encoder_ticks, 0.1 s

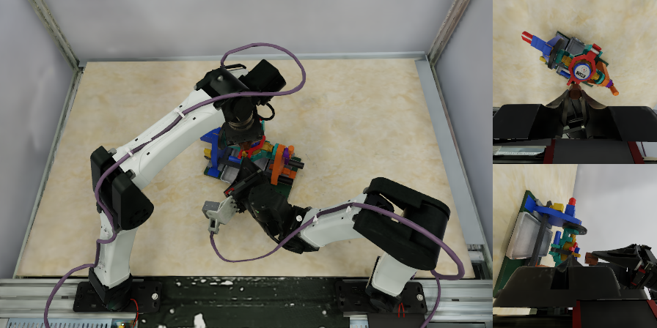R joints 64 94 32 47 29 -89, 287 5 141, 81 53 -24, 15 21 97, 0. L joints -48 118 123 -78 -21 -56, 320 2 197, 44 2 -90, 17 -98 6, 26. Camera -167 -35 953, 49 4 -87, 1 -100 -4
2772,3123,2416,2585,2378,1037,0,1505,3392,3447,1163,1815,1413,26

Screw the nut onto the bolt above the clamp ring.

2779,3138,2408,2599,2414,1026,0,1505,3388,3437,1197,1795,1407,0
